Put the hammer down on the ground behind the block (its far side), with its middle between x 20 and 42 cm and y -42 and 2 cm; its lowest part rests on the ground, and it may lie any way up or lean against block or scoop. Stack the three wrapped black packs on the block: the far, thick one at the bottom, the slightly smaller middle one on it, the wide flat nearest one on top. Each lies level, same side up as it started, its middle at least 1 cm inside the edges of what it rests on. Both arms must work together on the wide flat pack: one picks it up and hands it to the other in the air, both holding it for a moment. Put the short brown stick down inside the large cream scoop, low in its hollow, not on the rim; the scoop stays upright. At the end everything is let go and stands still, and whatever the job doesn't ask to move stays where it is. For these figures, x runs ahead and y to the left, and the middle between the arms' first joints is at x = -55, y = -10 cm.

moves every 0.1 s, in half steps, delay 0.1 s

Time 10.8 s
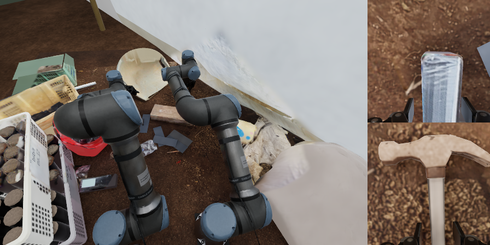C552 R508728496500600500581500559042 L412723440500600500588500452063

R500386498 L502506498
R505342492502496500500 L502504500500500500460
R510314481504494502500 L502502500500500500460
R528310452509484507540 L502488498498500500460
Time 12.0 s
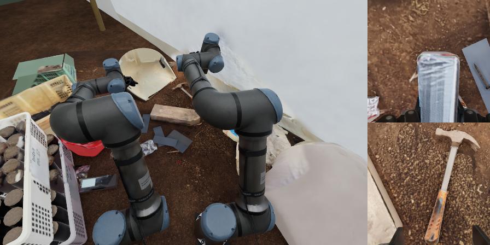C552 R526683467479597513556501583088 L415702440500600500591500459041

R596430324521442538500 L608444508500408500490
R589434335517446536500 L622468509500394500490
R582438347515450533500 L632482510500388500490
R565448377512460527500 L636488510502384500490
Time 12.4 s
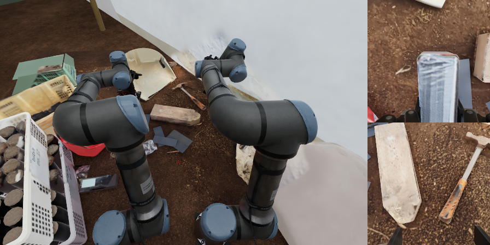C552 R537675447461591513534501594088 L428696441500600499600500497041

R551458404508468523500 L638492510502382500490
R532472437505480514500 L640496510502380500490
R517482461503488510500 L640498510502380500490
R508490479501494506500 L640500510500380500490
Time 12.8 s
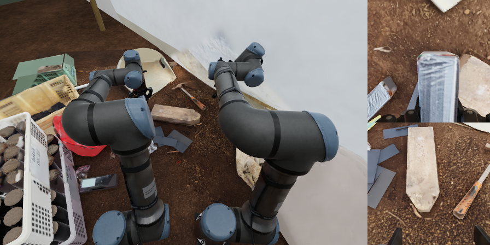C552 R543671436452587511522500597088 L445696442500600500589500545041

R503494488 L640500510500380500490
R501496494 L638498510500382500490
R500496496 L636500510500384500490
R500496498 L618514508500398500490
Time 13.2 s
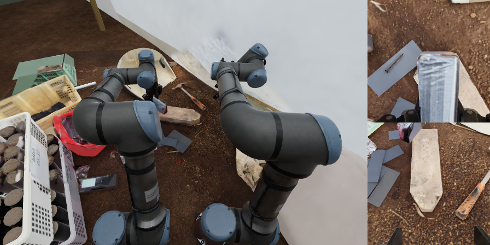C552 R544670435451586511521500598088 L463696444500600500552500586041

L602530507500414500490
L572542504500438500490
L546550504500460500490
L526538504500476500490
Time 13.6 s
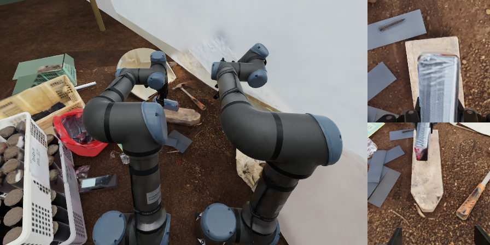C552 R544670434451586511521500598088 L473701444500600500525500597041

L514528501500488500490
L506516501
L504506500
hold
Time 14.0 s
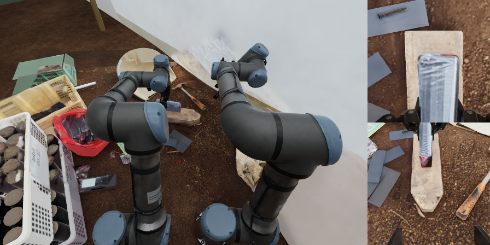C552 R544670434451586511521500598088 L474704444500600500521500598041

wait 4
L498510500
L498522502
L498536502
L500546500
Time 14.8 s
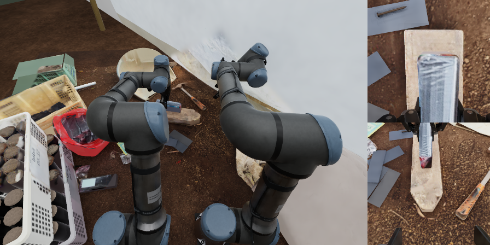C552 R544670435451586511521500598088 L474705444500600500521500598041

L498540500
L500532500
L498520500
L498512500
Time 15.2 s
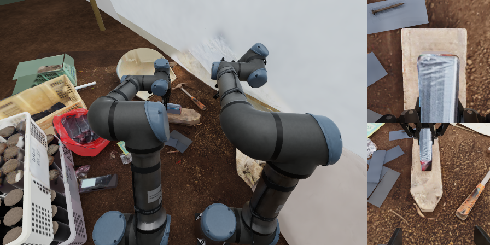C552 R544670435451586511521500598088 L474710445500600500521500598041

L498508500500500500521
L498506500500500500521
L500504500500500500521
L500502500500500500521
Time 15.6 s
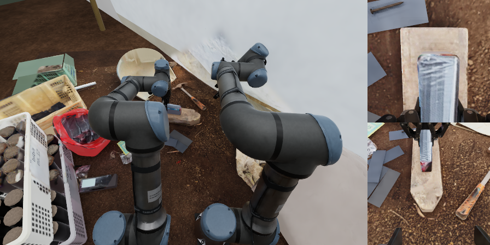C552 R544670435451586511521500598088 L474710445500600500521500598041

L500484500500500500521
L500468500500500500507
L496428498500502500500
L494390499500504500500
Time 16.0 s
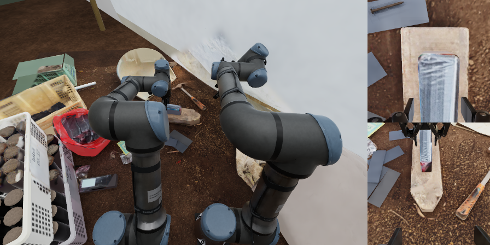C552 R544670435451586511521500598088 L474707444500600499521501598062

L473386490500520500500
L453394482500536500500
L423426467502562500500
L398454455502584500500
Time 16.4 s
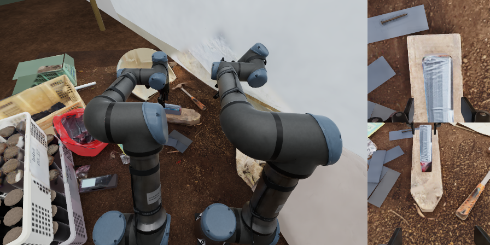C552 R544670435451586511521500598088 L471696443500600499531501595062

L376478445500600500500
L363492440500610500500
L355498437500616500500
L353502435500620500500
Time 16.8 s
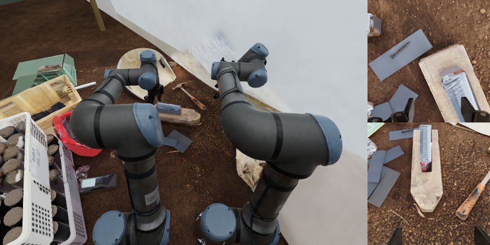C552 R544670435451586511521500598088 L456694437500600499567500574062

L351504435502620500500
L351504435502620500500
L351506435502620500500
L351506433500620500500
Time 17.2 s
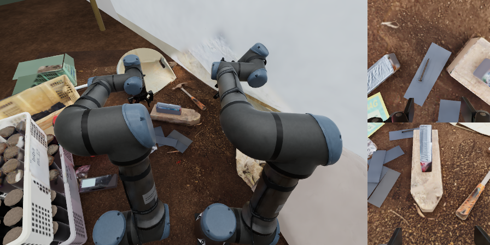C552 R544670435451586511521500598088 L436696428500600500597500526062

L353508435500620500500
L353508435500620500500
L373532443500604500500
L392554450500588500500
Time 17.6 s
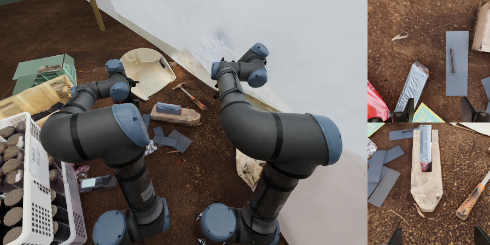C552 R544670435451586511521500598088 L418698420500600500597500478062

L423566465500562500500
L450570477502540500500
L471554487500522500500
L485538493500512500500
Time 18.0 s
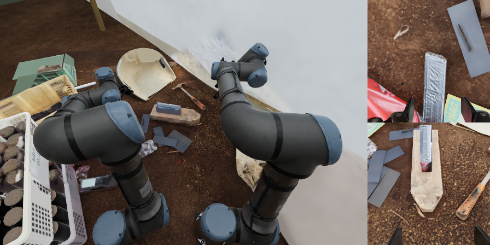C552 R544670435451586511521500598088 L411705417500600500591500459062

L492520497
L496510498
L498504500
hold
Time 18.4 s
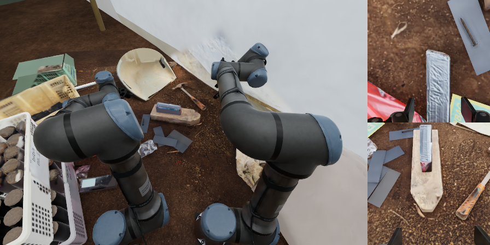C552 R544670435451586511521500598088 L410707417500600500590500456062

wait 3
L502510498
L504522498
L504548496
L505570494
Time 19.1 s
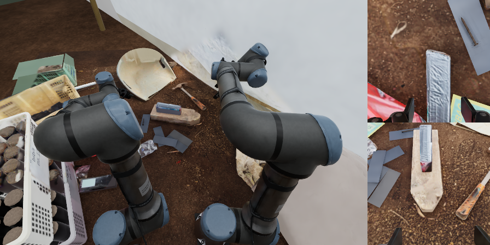C552 R544670435451586511521500598088 L410710416500600500590500456062

L505578494
L504576496
L502566498
L502558498
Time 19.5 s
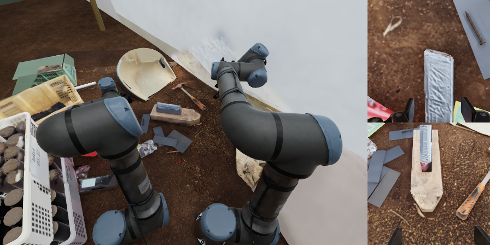C552 R544670435451586511521500598088 L411719416500600500590500456062

L502542500
L502530500
L502518500
L502512500
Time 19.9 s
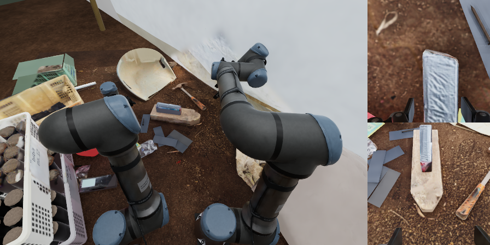C552 R544670435451586511521500598088 L411723416500600500590500456062

L502506500500500500460
L502504500500500500460
L502502500500500500460
hold
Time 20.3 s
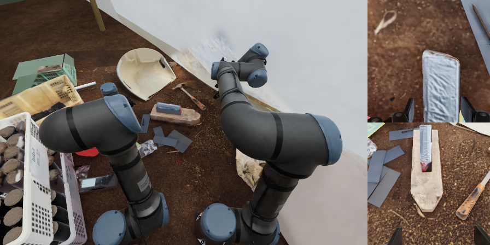C552 R544670435451586511521500598088 L411724416500600500590500456047

L502502498500500500460
L502502500500500500460
L513498507500500500461
L527496514500500500461
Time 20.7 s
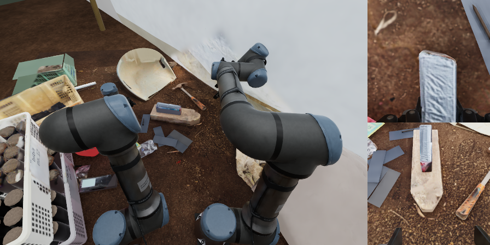C552 R544670435451586511521500598088 L411724416500600500590500456039

L546488526
L561478538
L555442537
L545412532
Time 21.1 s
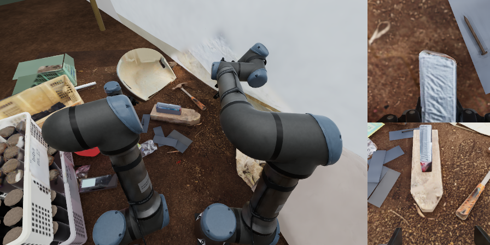C552 R544670435451586511521500598088 L417721420500600500590500456039

L538370525500498500490
L530334521502494500490
L542320522502478500490
L552316525502464500490
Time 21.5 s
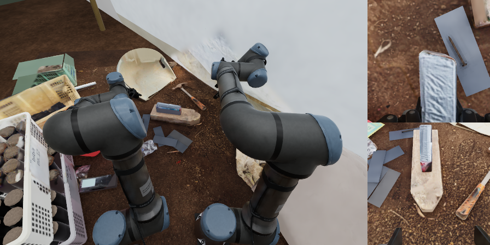C552 R544670435451586511521500598088 L421707422500600500591500458039

L574342531502440500490
L591370538500420500490
L607408542500404500490
L616440546500392500490
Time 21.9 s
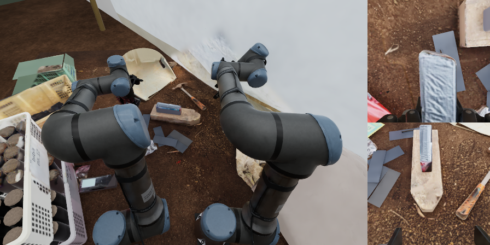C552 R544670435451586511521500598088 L432688427500600500599500489039

L622464549500384500490
L624480549500380500490
L626488549500378500490
L626490549500378500490
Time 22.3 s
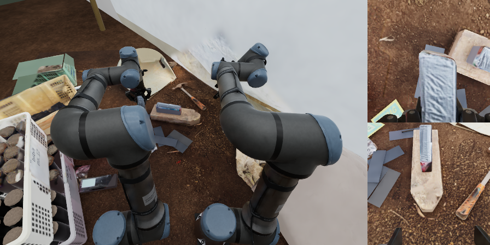C552 R544670435451586511521500598088 L447685433500600500593500537039

L626492549500378500490
L626492549500378500490
L624494549500378500490
L622494549500380500490
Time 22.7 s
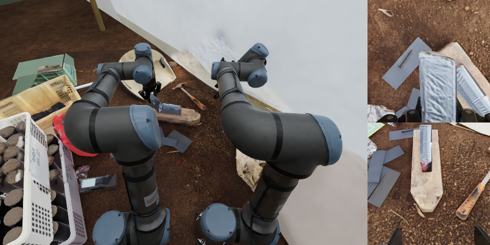C552 R544670435451586511521500598088 L460685438500600500567500574039

L607510544500396500490
L591524536500412500490
L566540526500438500490
L543548516500460500490
